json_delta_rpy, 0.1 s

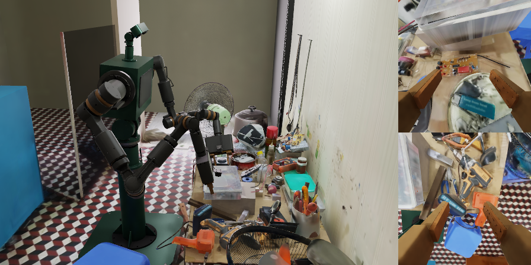R 436 -438 217, 26 3 -97, 12 -99 0, 39. L 457 17 116, 17 -71 -68, -98 -6 -18, 57. Camera 525 -1776 939, -10 93 -34, 99 10 0

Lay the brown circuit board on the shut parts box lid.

{"left": {"position": {"x": 4.0, "y": 2.6, "z": -5.9}, "rotation": {"roll": 3.6, "pitch": 4.1, "yaw": 1.0}, "grip": 0.81}}
